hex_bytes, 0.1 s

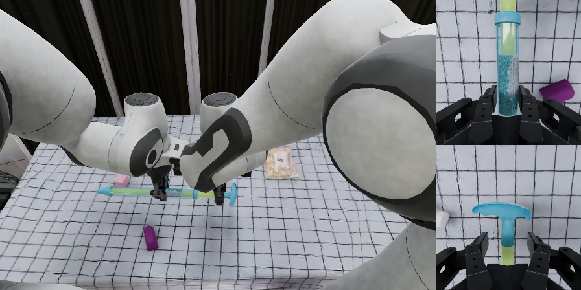R 2 653 468, 0 100 0, -4 0 -100, 52. L -163 658 475, 0 100 0, -4 0 -100, 28. Camera 759, 0 70 71, 100 1 0

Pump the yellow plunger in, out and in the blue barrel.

8107A878D80D81E77A4827B58027FF80180476BFF6
